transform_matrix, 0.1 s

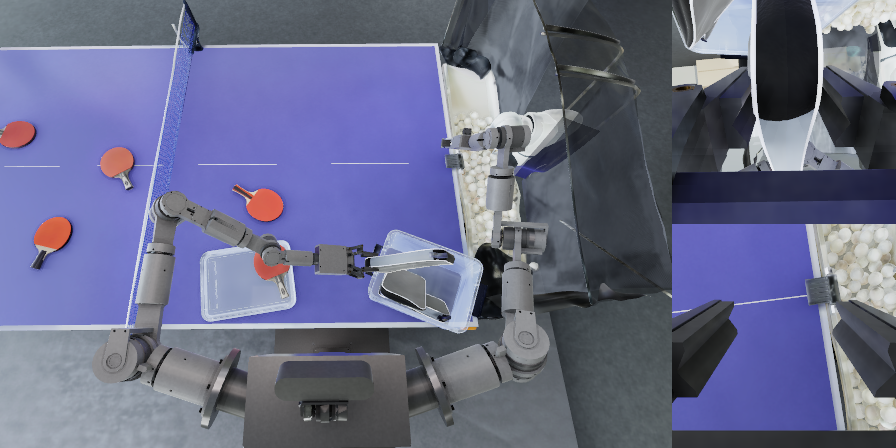R 746 -478 348, 49 -7 -87, -13 -99 0, 61. L 305 -149 336, 4 -91 -42, 100 1 8, 34. Camera 43 -22 1448, 34 0 -94, -1 -100 0
right matrix: 0.862 -0.132 0.489 0.746 -0.113 -0.991 -0.069 -0.478 0.494 0.004 -0.869 0.348; gripper: 0.061
left matrix: 0.071 0.997 0.039 0.305 0.418 0.006 -0.909 -0.149 -0.906 0.081 -0.416 0.336; gripper: 0.034

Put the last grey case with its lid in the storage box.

right matrix: 0.862 -0.133 0.489 0.746 -0.113 -0.991 -0.070 -0.479 0.494 0.005 -0.870 0.347; gripper: 0.060
left matrix: 0.319 0.948 -0.019 0.295 0.589 -0.214 -0.779 -0.206 -0.742 0.238 -0.626 0.334; gripper: 0.023
